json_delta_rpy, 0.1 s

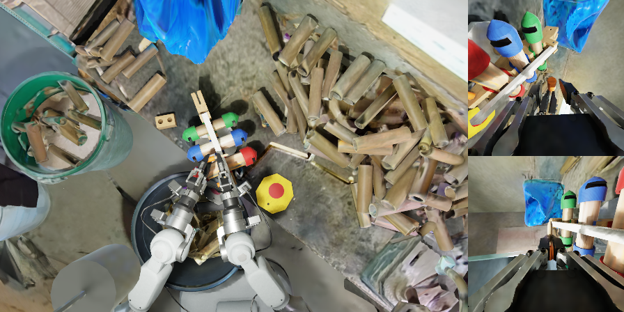R 601 45 277, 96 24 -17, -17 -3 -98, 8. L 591 78 276, 85 -41 -34, 41 11 91, 34. Camera 518 -3 1321, 8 0 -100, -2 -100 0

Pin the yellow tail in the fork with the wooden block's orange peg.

{"right": {"grip": 0.00}, "left": {"position": {"x": -0.3, "y": -0.2, "z": 0.4}, "grip": 0.30}}
